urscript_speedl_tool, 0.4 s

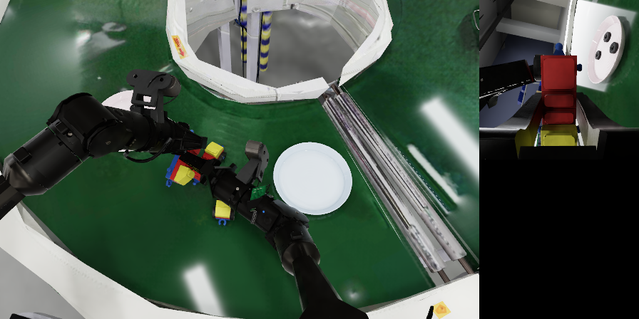R -109 598 283, -79 8 61, 19 97 12, 31. L -119 565 312, 26 87 42, -95 15 27, 37. Camera 748, -1 90 43, 100 1 0

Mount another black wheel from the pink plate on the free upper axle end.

speedl(in_tool([0.000, 0.000, 0.000, 0.00, 0.00, 0.00]), a=5) # right
rq_move(255) # right
speedl(in_tool([-0.036, 0.023, -0.124, 0.03, -0.12, -0.01]), a=5) # left
rq_move(144) # left
